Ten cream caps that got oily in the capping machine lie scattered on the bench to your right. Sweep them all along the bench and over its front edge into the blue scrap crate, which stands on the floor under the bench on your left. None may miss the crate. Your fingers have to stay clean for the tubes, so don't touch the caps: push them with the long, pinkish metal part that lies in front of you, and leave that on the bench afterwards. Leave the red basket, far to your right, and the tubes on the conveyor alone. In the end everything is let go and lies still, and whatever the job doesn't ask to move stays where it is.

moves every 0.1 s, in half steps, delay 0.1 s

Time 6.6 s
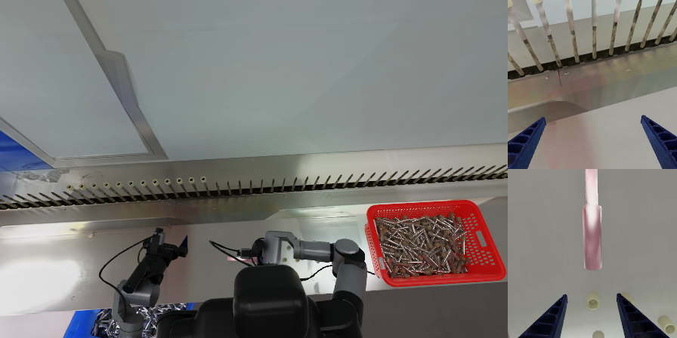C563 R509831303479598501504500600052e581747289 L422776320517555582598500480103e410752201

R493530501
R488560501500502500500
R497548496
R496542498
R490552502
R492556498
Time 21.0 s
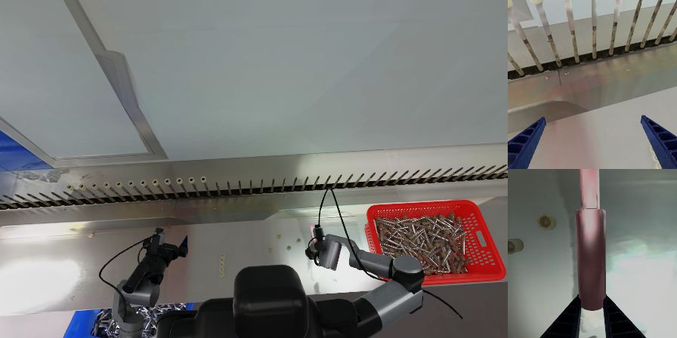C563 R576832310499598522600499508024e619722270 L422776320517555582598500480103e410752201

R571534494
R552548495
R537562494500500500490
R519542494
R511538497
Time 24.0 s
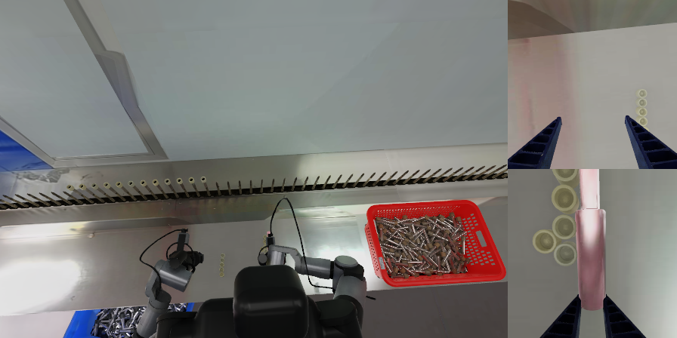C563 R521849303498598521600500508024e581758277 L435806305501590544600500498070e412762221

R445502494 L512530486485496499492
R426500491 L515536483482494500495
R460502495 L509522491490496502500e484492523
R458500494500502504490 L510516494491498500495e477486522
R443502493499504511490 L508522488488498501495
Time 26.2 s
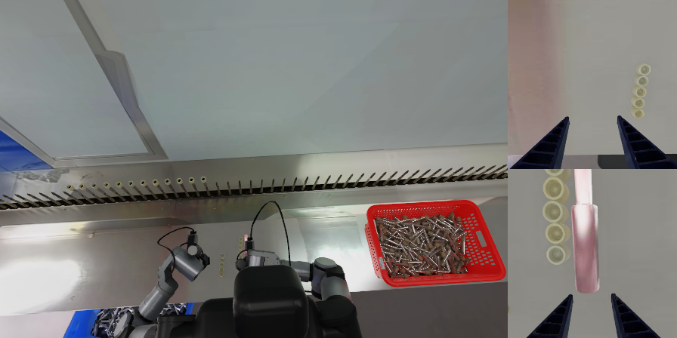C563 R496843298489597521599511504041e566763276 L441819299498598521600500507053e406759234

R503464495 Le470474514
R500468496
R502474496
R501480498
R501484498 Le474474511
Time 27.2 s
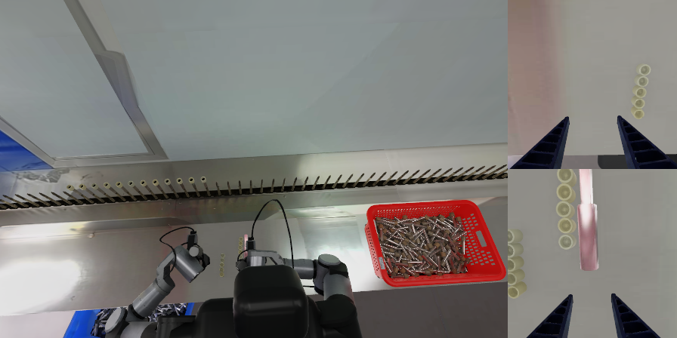C563 R497833296489597521599511504041e568760279 L441819298498598521600500506053e401754238

R501494498 Le478474513
hold
hold
hold
hold
hold
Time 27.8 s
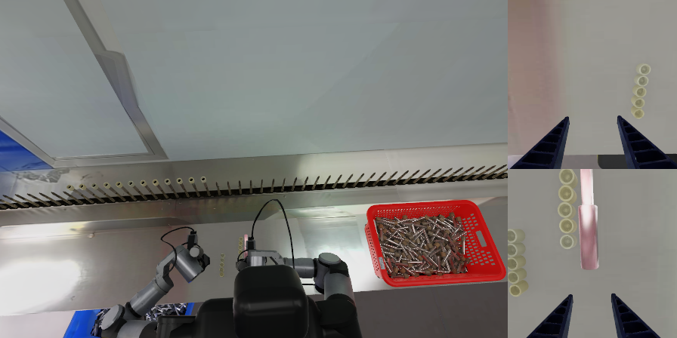C563 R497832296488597521599511504041e569760280 L441819298498598521600500507053e399752239

hold
hold
hold
R522482509499500506500 L521506499
R544464516498500513500 L541512499
R553458520501500516500 L554514496
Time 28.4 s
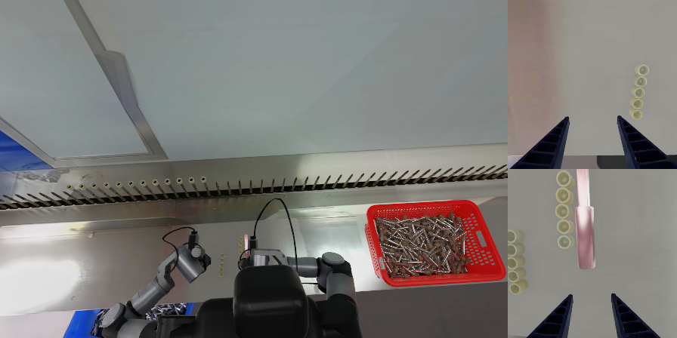C563 R502828298485597520599515504041e576757280 L445820298498598521600500507053e401753241

R549456518501498516500 L557514498
R551456519499498515500 L564516497e529518535
R550456521501498516500 L567516496501502498500e530516538
R531472514501500512500 L543510500
R532472512499500511500 L544512498
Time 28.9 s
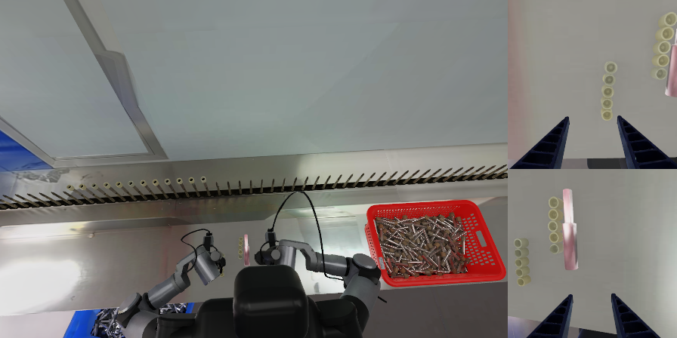C563 R514819302473594520596527504041e597749276 L459824298499598521600499506053e409758248

R544464516500498513500e563468469 L552514500
R557458525502500514500e571458462 L567516496498502499500e542516537
R534472513499500511500 L541510499e521502533
R535472516500500509500 L543510500
R544464516500500513500 L555514499
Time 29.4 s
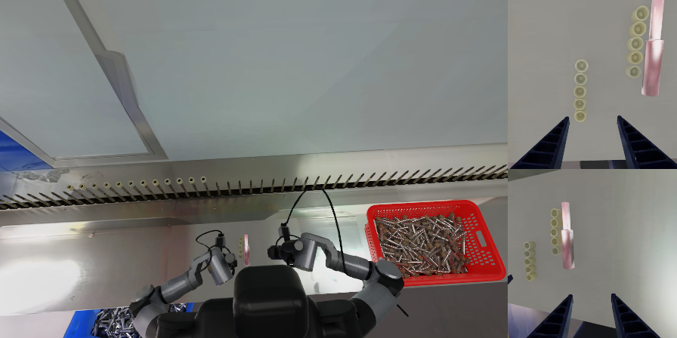C563 R524810305462591518592538506041e610740270 L471827298499598521600500506053e416762254

R553462523501502512500 L563514496
R537474516500500509500 L541512499
R527480514501500507500 L535510498e522498527
R526482511501500507500 L532508499499502502500e518496530
R524484510501500507500 L531506500
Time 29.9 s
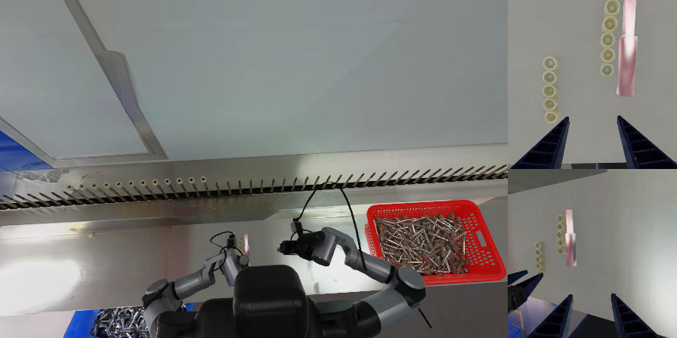C563 R533803309454587518589546506041e619730265 L483830297499598521600500505053e425764258

R520488510 L527506500
R516490508501502503500 L521506499
R512492506501500503500 L516504499
R512494504 L512504499e502490519
R509494505499500502500 L511502501e499488524
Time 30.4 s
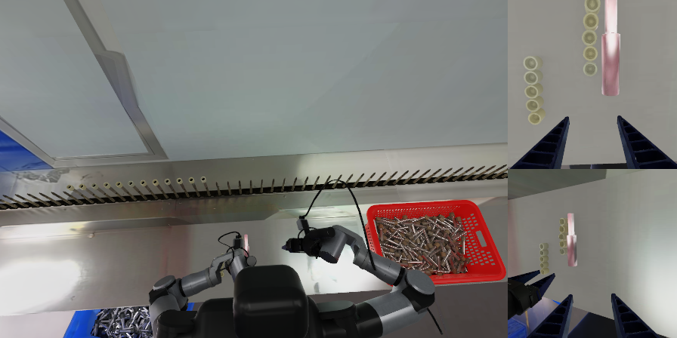C563 R537800310452586518588548506041e622725263 L488831296499598520600500505053e429765261

R506494505 L508502502
R508496506501500503500e503502490 L509502500
R509496505e504500488 L512502499
R506498501 L511502501
L506500501e499492515
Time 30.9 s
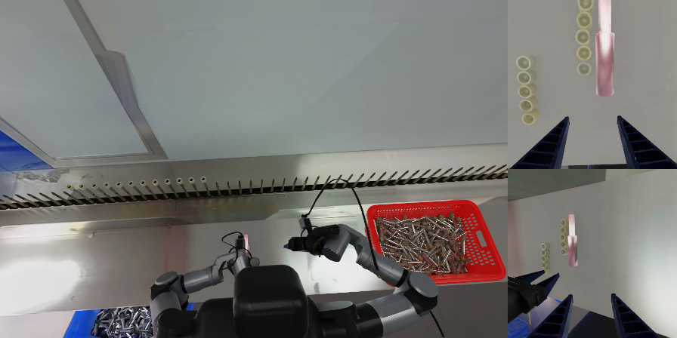C563 R539799311450585518587549506041e623724261 L490832296499598520600500505053e430764264

Le495490513
hold
hold
hold
L510528503
L522556505
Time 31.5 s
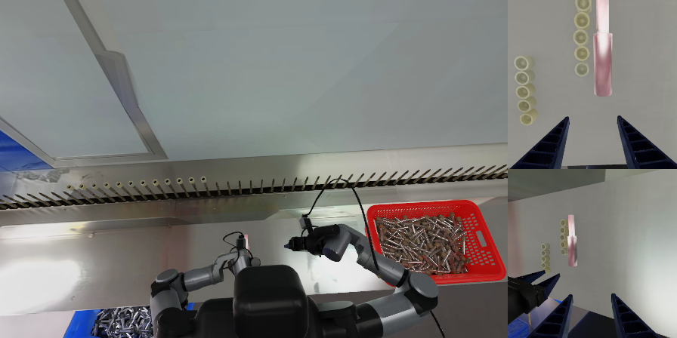C563 R539799311450585518587549506041e623724261 L491833298499598521600500505053e431763265

L517548497
L508544502
L507554508
L501558507
L497550505
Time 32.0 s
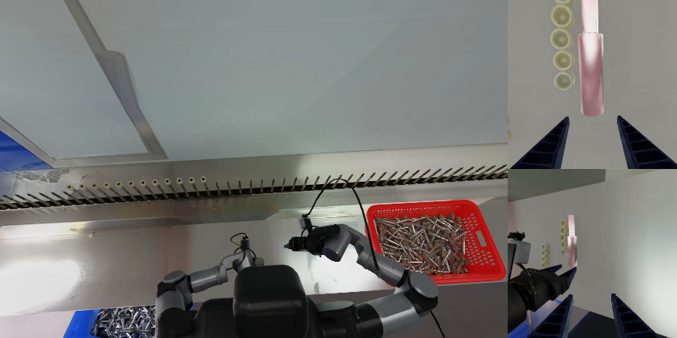C563 R539799311450585518587549506041e623724261 L494847299499598521600500505053e435765264

L496528503500500500460
L498508499500500500460
L500500500500500500461
L500500500500500500478
L498500499500500500478
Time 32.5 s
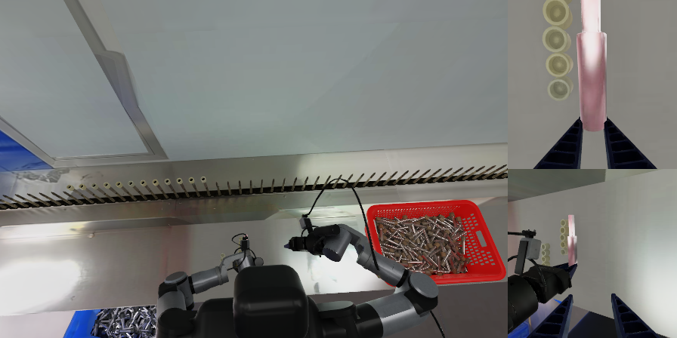C563 R539799311450585518587549506041e623724261 L494850299500598521600499505023e436765264

L498500499500500500478
L500482500
L500464500
L503446504
L503438504
L503460504
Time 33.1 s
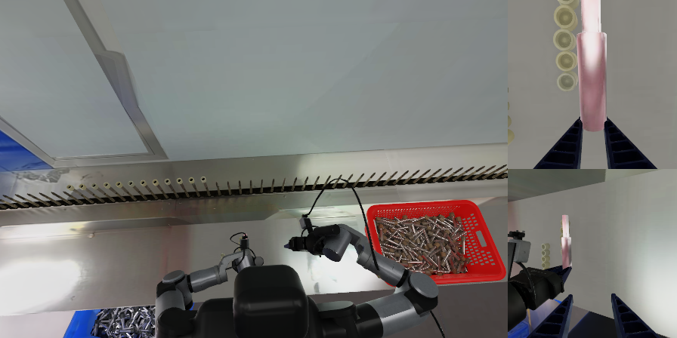C563 R539799311450585518587549506041e623724261 L494841299499598520600500505023e434765265

L503486504
hold
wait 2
L480496478498494504490
L460494455495490506490
L470498462495494506490
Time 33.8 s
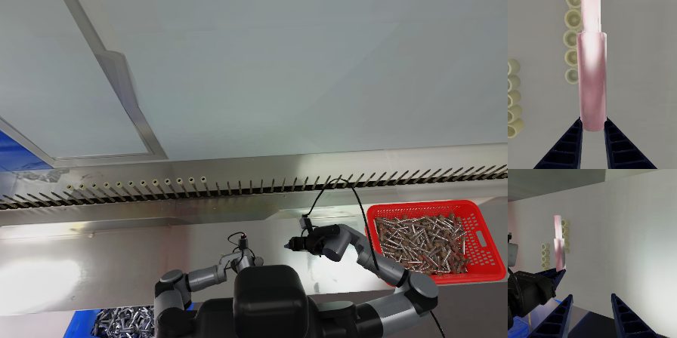C563 R539799311450585518587549506041e623724261 L490838295496598519600502509023e432764264

L472496463495492504490
L461494453495488506490
L453496447492488507490
L465514455493490505490e473494491
L468534461494490504490e478494491
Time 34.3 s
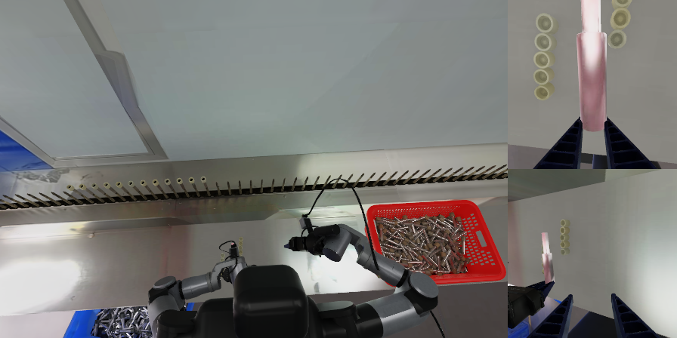C563 R539799311450585518587549506041e623724261 L481839284490599513598508518024e427765259

L481546479
L493550492
L468530493499502506490
L439510487498504513490
L446502491499502511490
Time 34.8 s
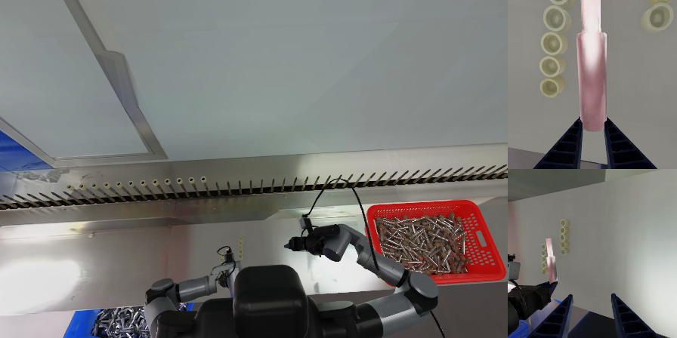C563 R539799311450585518587549506041e623724261 L472847281484598511597513519024e423764257

L451502491497502510490
L436500490496500512490
L424500486496500516490
L429500486497498514490e470480502
L429502486497498514490e470480502
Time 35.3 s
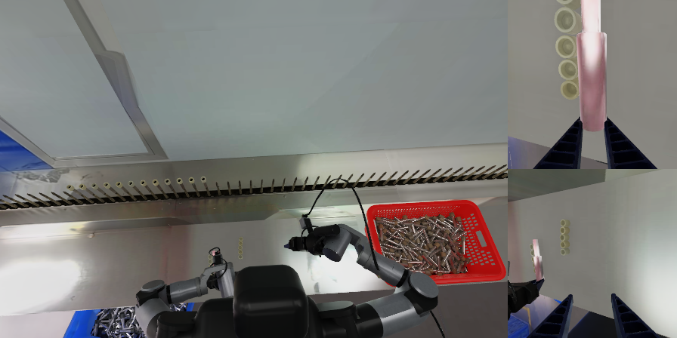C563 R539799311450585518587549506041e623724261 L456847278474596508595524519024e416761256

L430500491497498514490
L432500488495494513490
L427500485495492513490
L429500486495492513490
L431500485498492508490
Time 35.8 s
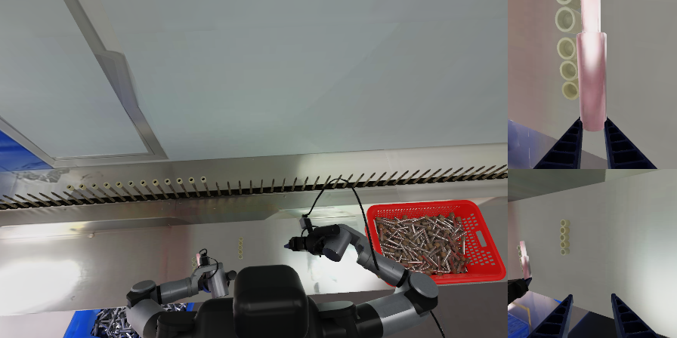C563 R539799311450585518587549506041e623724261 L438847276462592504590536523024e408756254

L430500482499490502490
L435500482500490500490
L437500483500488500490
L434500480500486500490
L436500481499488502490
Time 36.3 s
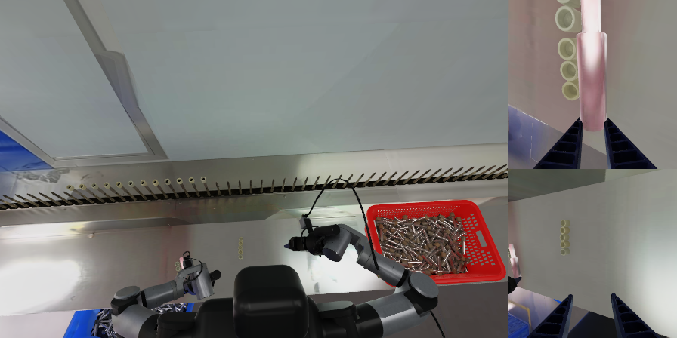C563 R539799311450585518587549506041e623724261 L421847272461592500587537532024e399749249

L439500478500488500490
L436502476500486500490
L437500474500486500490
L440500476500486500490
L433500473499484502490
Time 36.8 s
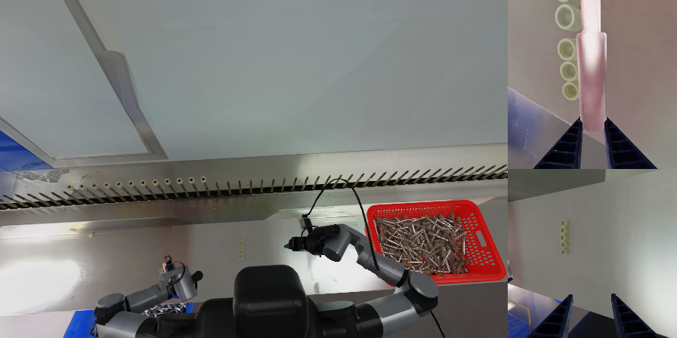C563 R539799311450585518587549506041e623724261 L406847266461592496583537541024e391740243

L439500473499486502490
L439500471500486500490
L438500468500484500490
L438500468499486502490
L443500466500486500490
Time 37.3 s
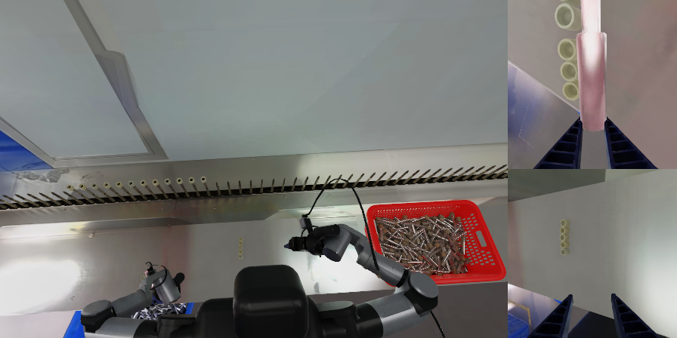C563 R539799311450585518587549506041e623724261 L390847259462592491577537552024e386732238

L439500462500484500490
L440498465499484502490e490480475
L444500465499484502490e493484474
L442500459500482500490
L444498460499486502490
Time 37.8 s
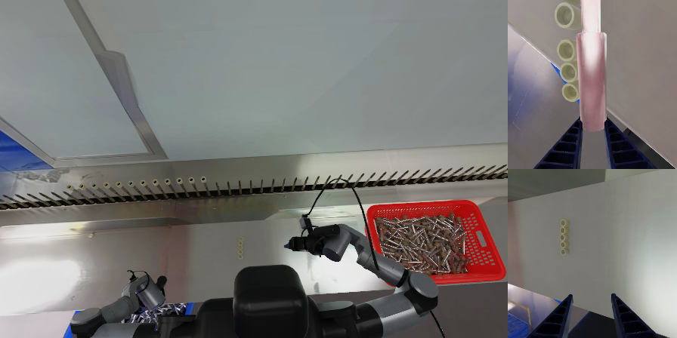C563 R539799311450585518587549506041e623724261 L376847250465592485569536563024e384726233

L444498460499486502490
L444500456500484500490
L443498457499484502490
L449500456497484501490
L448500453500484500490
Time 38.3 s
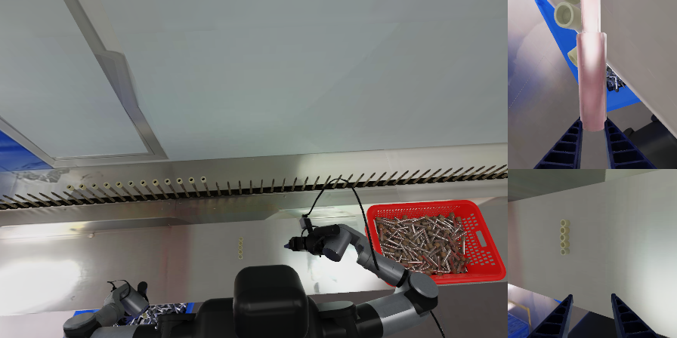C563 R539799311450585518587549506041e623724261 L364847240467592480560537571024e383721230

L448498453499484502490
L449498451499484502490
L450498449499482502490
L452496449499486502490
L484466483502498501490
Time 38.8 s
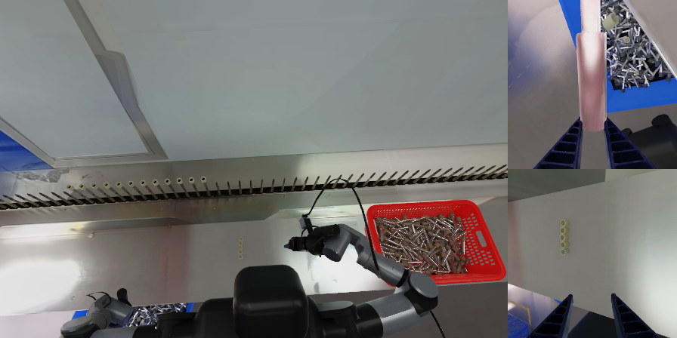C563 R539799311450585518587549506041e623724261 L352847229470592476549536579024e382718228

L512434511503506499490
L539454538506516496490
L555488546507522495490e499482493
L562502545508522493490e501498489
L537500528506512496490
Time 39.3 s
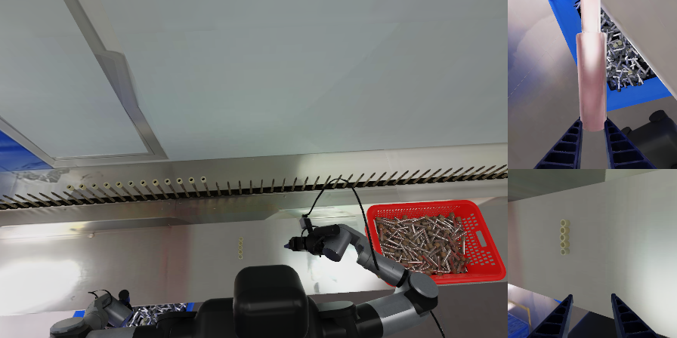C563 R539799311450585518587549506041e623724261 L360839237469594485560531574024e381710228

L538500526505512496490
L544498541506518496490
L556498553510520494490
L536500534507512495490
L537500533505514496490
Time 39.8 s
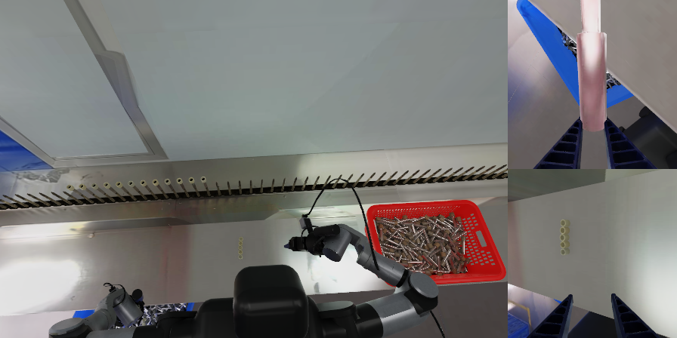C563 R539799311450585518587549506041e623724261 L370838246471596494570525567024e381710228

L547500544507518495490
L559500555509522491490
L535500532505514496490
L536500534505512496490
L547500544505518494490
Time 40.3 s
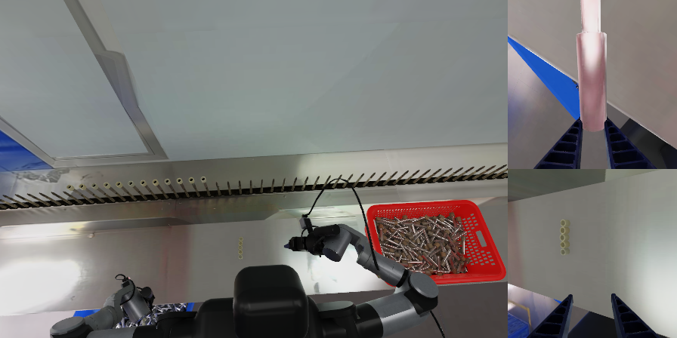C563 R539799311450585518587549506041e623724261 L380838255475597502579519558024e381711229

L559498555509522491490
L536498534505512494490
L537496533505512496490e502512496
L546492542505518494490e501516498
L559490551507522490490
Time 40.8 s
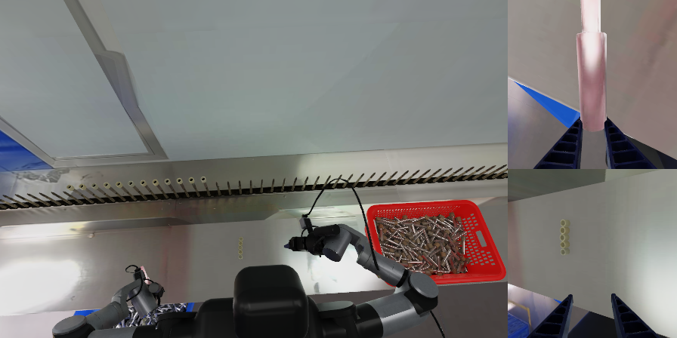C563 R539799311450585518587549506041e623724261 L392837266482598511588511545024e381714230

L534494531505512496490
L534482531505510496490
L540470536504514493490
L544466545506518492490
L530476533505512496490
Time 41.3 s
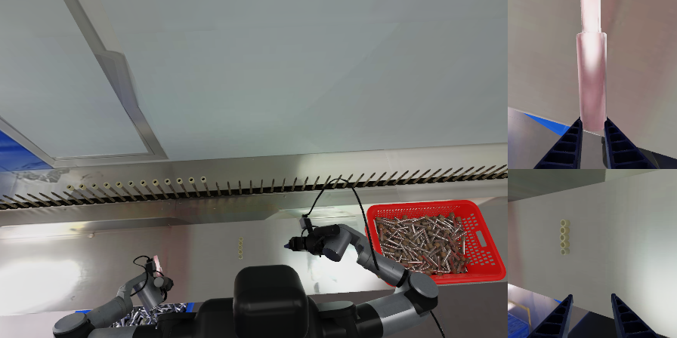C563 R539799311450585518587549506041e623724261 L402832275489598517594505534024e381713232

L540464536504514493490
L551446549505520491490
L536462539505514496490
L511488514
hold
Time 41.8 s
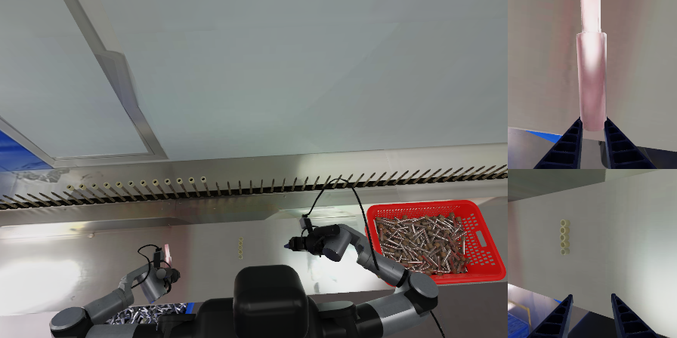C563 R539799311450585518587549506041e623724261 L410824283495598520597500524024e381711235

hold
hold
L530504507
L561508513498502499490
L561504513
L555504515501504498490
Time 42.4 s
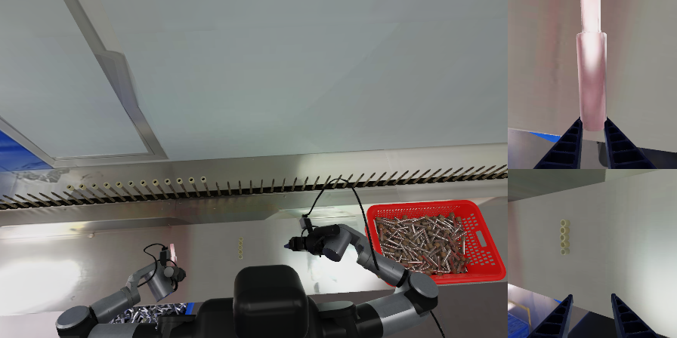C563 R539799311450585518587549506041e623724261 L418825284495598519597500523024e382719236

L562506516
L575508516
L546504512
L546504510498502499490
L556506513
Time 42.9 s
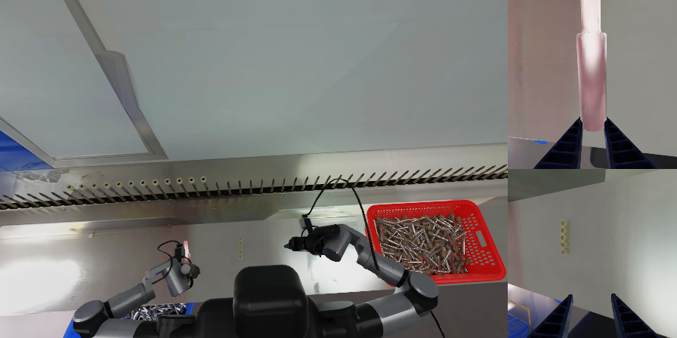C563 R539799311450585518587549506041e623724261 L431827287495598518598501522024e387732241

L574508518499502497490e539572525
L542504510e526544511
L543504513
L554506517499502502490
L575508516
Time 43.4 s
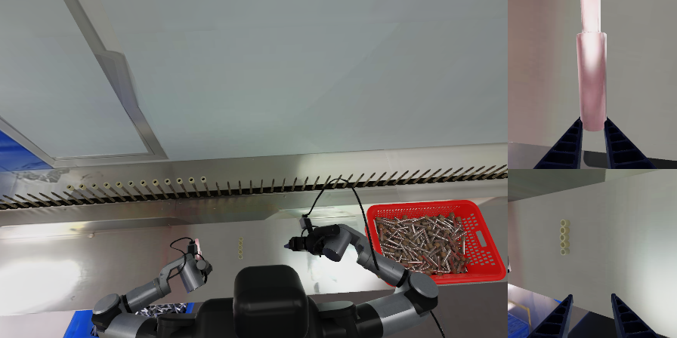C563 R539799311450585518587549506041e623724261 L447828290497598517598500520024e395744246

L541504512
L544506511498502499490
L556508513
L574508518
L540504509
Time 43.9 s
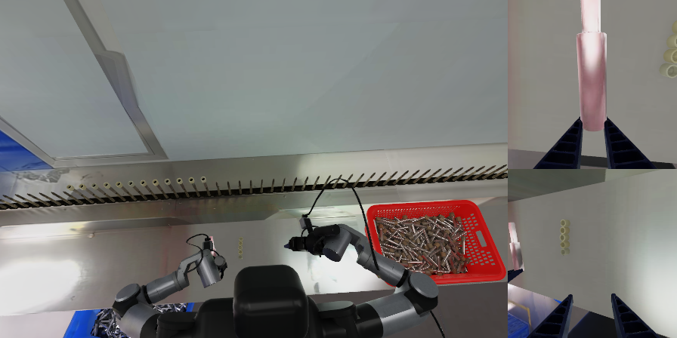C563 R539799311450585518587549506041e623724261 L461830294497599516598500519024e406754254

L542504510498502499490
L555508515
L572508517
L540506509
L542506510499502502490
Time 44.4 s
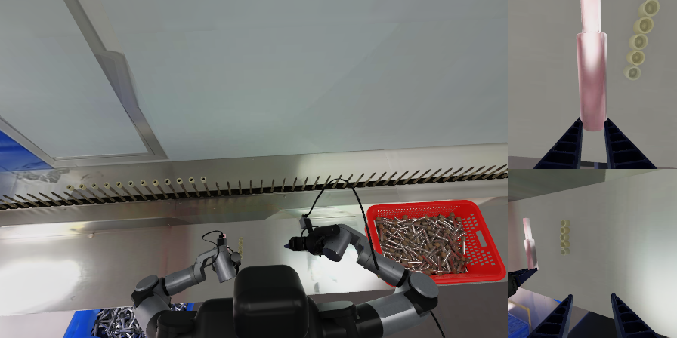C563 R539799311450585518587549506041e623724261 L474831297498599516598499518024e418759262

L555508515e550506539
L572506517498502499490e559504544
L539506511
L542508510
L557512511497502501490
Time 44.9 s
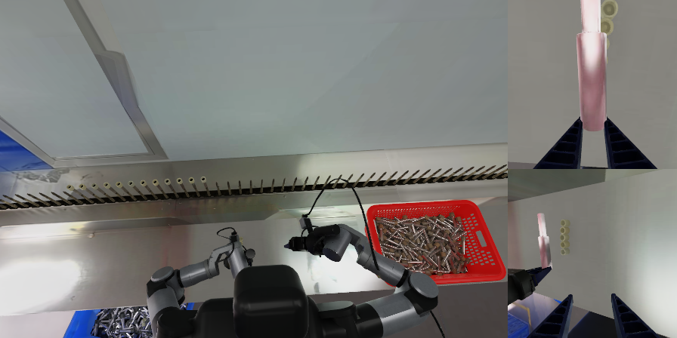C563 R539799311450585518587549506041e623724261 L487833300497599514599500517024e430761268

L570512513
L550534512
L536556509e538500513
L513562505e521500506
L501556503
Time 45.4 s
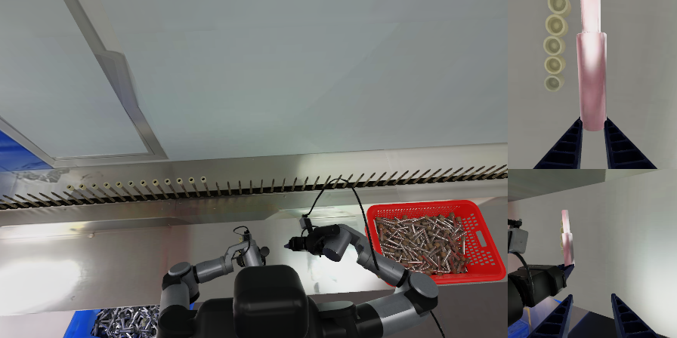C563 R539799311450585518587549506041e623724261 L499843302498599514599500516024e439762271

L467532494
L438512486
L444502491500498500490
L450500488497496505490
L441500488497494510490
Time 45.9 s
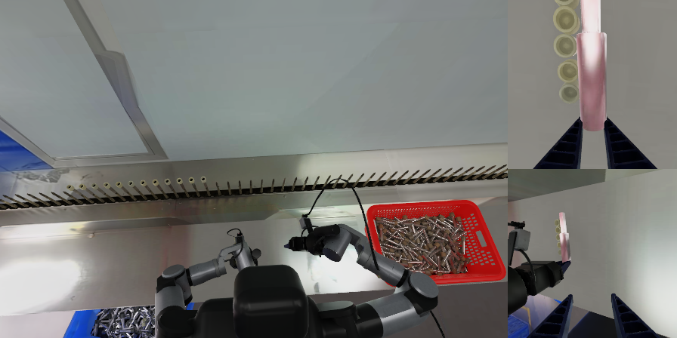C563 R539799311450585518587549506041e623724261 L489847301496599513599502516024e433762269

L426502487497492514490
L429500486497492514490
L429500486497492514490
L430500487496492512490
L431500485496492512490
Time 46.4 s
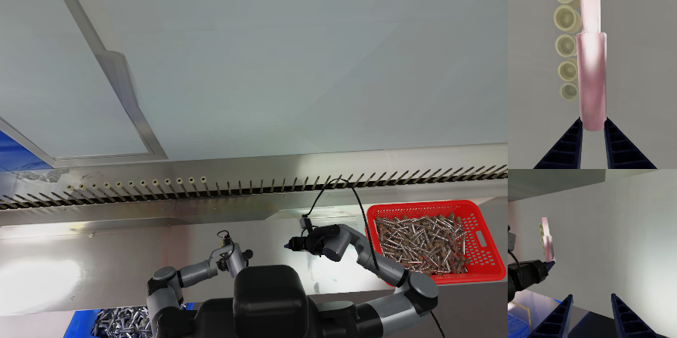C563 R539799311450585518587549506041e623724261 L470847298483598510596514523024e426760267

L428500483495490513490
L432502483495490513490
L433500481495488513490
L430500478495486513490
L434500480496488512490
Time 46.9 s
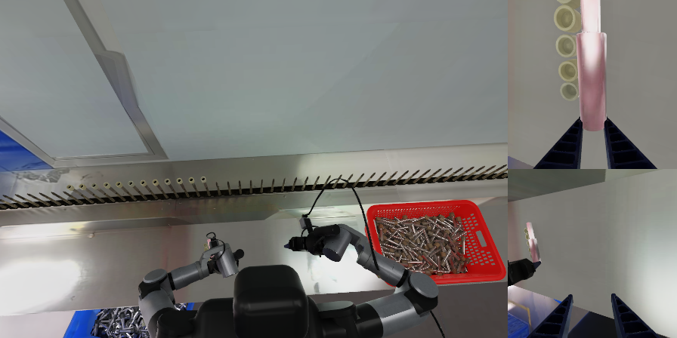C563 R539799311450585518587549506041e623724261 L453847294471596504591526531024e419758264

L434500480495488511490
L431500476494488512490
L433500477495488513490
L435502473496486507490
L431500472498486504490
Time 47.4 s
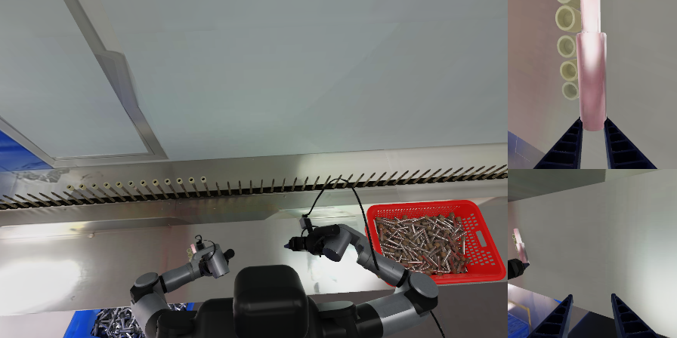C563 R539799311450585518587549506041e623724261 L436847288462593497585536538024e412755261

L435500473498486504490
L441500470497488501490e460474482
L438500468500488500490e455470477
L436500467499488502490
L441502465500488500490
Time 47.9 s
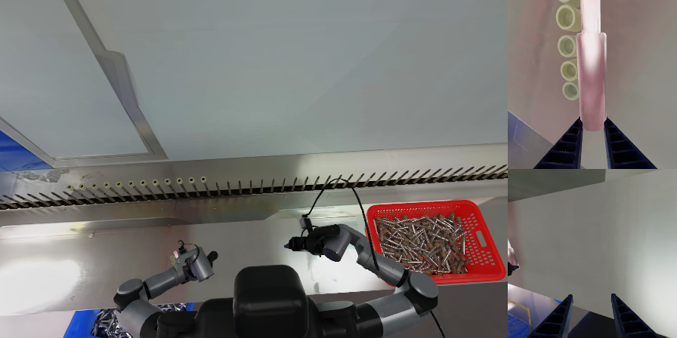C563 R539799311450585518587549506041e623724261 L420847281461592492580537547024e402749255

L437500465500488500490
L437500461499490502490
L440500463500490500490
L440500460500490500490
L439498462500490500490
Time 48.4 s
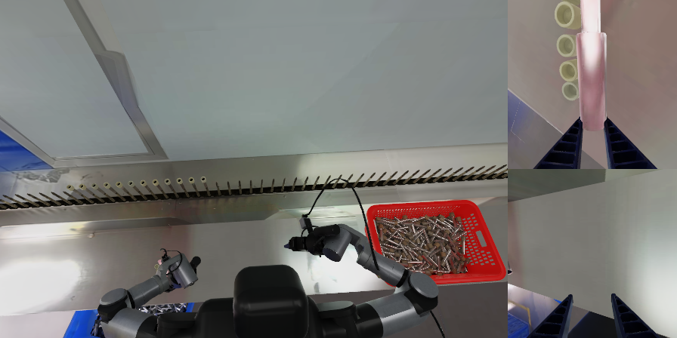C563 R539799311450585518587549506041e623724261 L404847272462592489575537554024e393742247

L442500459498490499490
L439500457500492500490
L440500456499492502490e480474460
L441498454499492502490e483476462
L440500456500490500490
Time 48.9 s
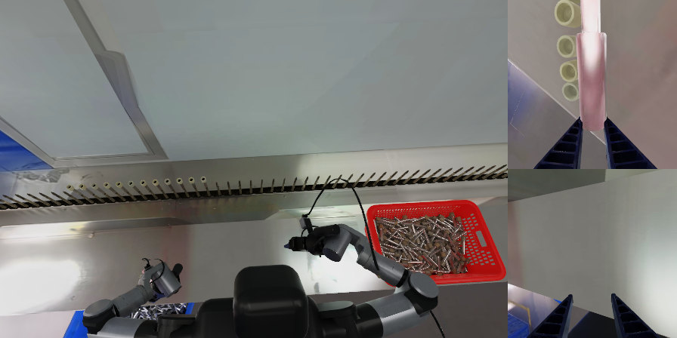C563 R539799311450585518587549506041e623724261 L390847262464592487571537560024e387734239

L436498454499490502490
L441498454499490502490
L441500452499490502490
L441500452499492502490
L442498450497490501490
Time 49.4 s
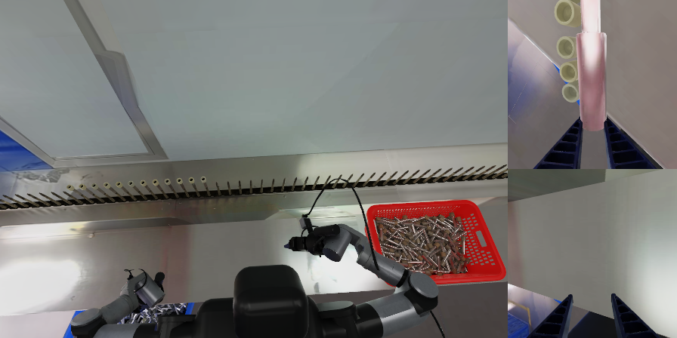C563 R539799311450585518587549506041e623724261 L376847251465592484566537565023e384727233

L443498448498488499490
L442498450499490502490
L444498447499490502490e498484474
L447498446499488502490e498486474
L446496448499486502490
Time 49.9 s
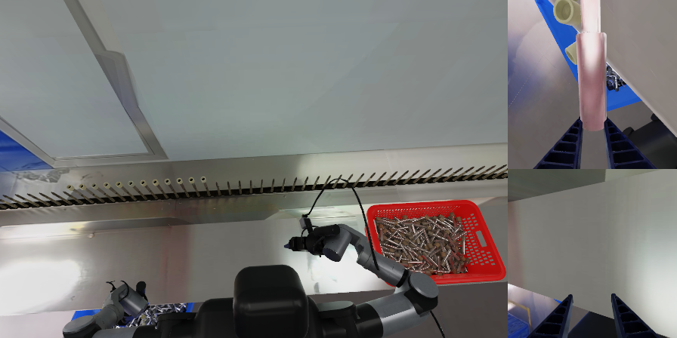C563 R539799311450585518587549506041e623724261 L363847239467592480560537571024e383722228

L448498449499486502490
L447498446501484503490
L453496447499486502490
L475464478500494500490
L496432507504498500490
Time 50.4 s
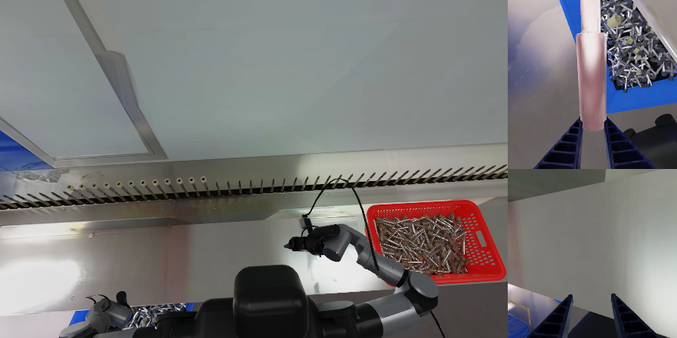C563 R539799311450585518587549506041e623724261 L353845228469592476551537577024e382717226

L512444542510502498490
L525468556513502496490
L526480558513502496490
L523464561513502496490
L528452573516502495490
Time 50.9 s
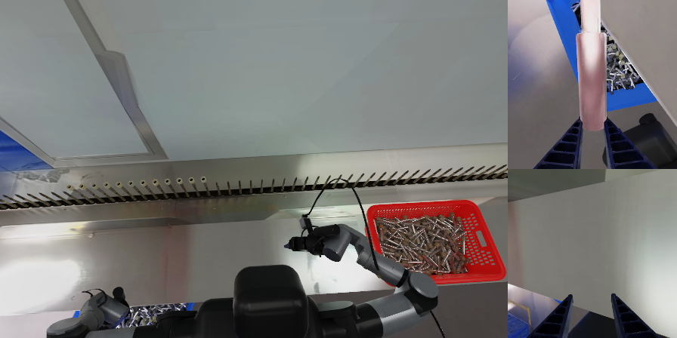C563 R539799311450585518587549506041e623724261 L357834241471595487553527580023e381704229

L526444576517502497490
L528446568515502497490
L516470535508502497490
L506492510
L502500496
